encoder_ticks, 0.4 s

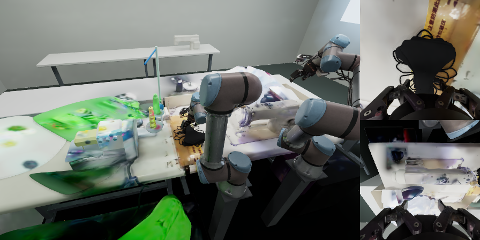R joints 45 -127 112 -95 -71 -41, 372 -311 571, 47 -1 -88, 1 100 0, 87. L joints 84 -84 133 -152 -85 -17, 476 356 221, 25 6 -97, -21 98 0, 88. Camera -459 662 1048, 77 -19 -61, -24 -97 0
2559,603,3317,965,1239,1587,87,3004,1091,3558,317,1077,1854,88

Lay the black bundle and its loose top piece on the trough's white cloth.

2559,603,3317,965,1239,1587,87,3014,1202,3562,202,1073,1864,47
